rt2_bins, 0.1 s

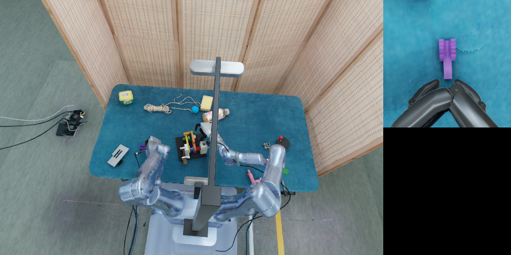R 416 26 144, -18 81 -56, 97 24 4, 52, tips -35 94 119, -52 134 137, -52 87 95, -55 85 65, -70 83 53. L 352 312 39, 9 27 -96, 99 -15 5, 22, tips 20 101 113, 44 115 137, 38 76 82, 48 74 63, 62 70 51. Camera -155 32 1297, 47 2 -88, 8 -100 2

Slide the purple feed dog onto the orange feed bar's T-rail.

0 128 128 128 128 128 128 98 128 128 128 128 128 128 128 128 128 128 128 128 128 128 128 128 128 128 128 128 128 180 128 128 128 128 128 128 128 128 128 128 128 128 128 128 128
